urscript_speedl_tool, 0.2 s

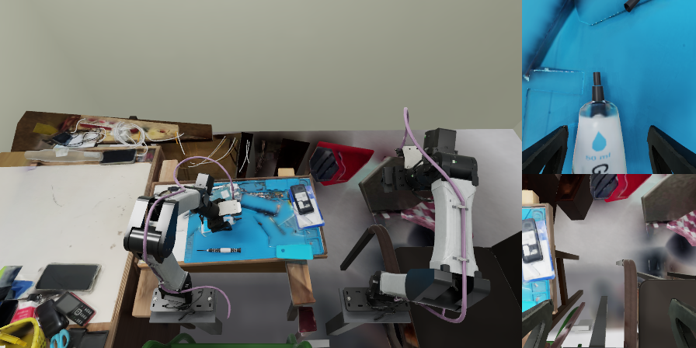R 396 687 448, 0 89 45, 100 0 1, 90. L -143 958 454, 47 88 5, 18 -3 -98, 61. Camera 989, -1 82 57, 100 2 0

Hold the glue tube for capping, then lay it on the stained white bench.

speedl(in_tool([0.000, 0.000, 0.000, 0.00, 0.00, 0.00]), a=5) # right
rq_move(0) # right
speedl(in_tool([-0.012, -0.003, 0.022, -0.01, -0.02, 0.02]), a=5) # left
rq_move(82) # left
